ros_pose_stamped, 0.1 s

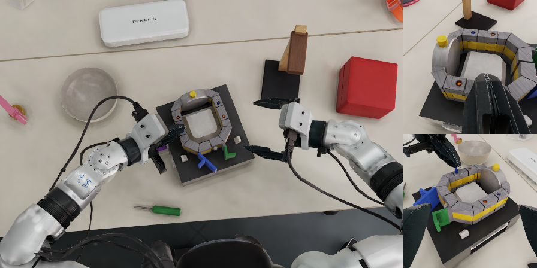R 290 -102 152, 33 89 -32, 93 -36 -1, 82. L 310 38 116, 38 -83 -40, -91 -41 1, 0. Camera 93 22 938, 24 -3 -97, -12 -99 0
right_pose: {position: {x: 0.2899, y: -0.1023, z: 0.1517}, orientation: {x: -0.670, y: -0.459, z: -0.478, w: 0.334}}
right_gripper: {position: 0.0824}
left_pose: {position: {x: 0.3104, y: 0.0385, z: 0.1157}, orientation: {x: 0.705, y: -0.452, z: 0.458, w: 0.298}}
left_gripper: {position: 0.0000}

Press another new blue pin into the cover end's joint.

right_pose: {position: {x: 0.2900, y: -0.1024, z: 0.1514}, orientation: {x: -0.671, y: -0.459, z: -0.478, w: 0.334}}
right_gripper: {position: 0.0826}
left_pose: {position: {x: 0.3077, y: 0.0412, z: 0.0986}, orientation: {x: 0.715, y: -0.455, z: 0.442, w: 0.295}}
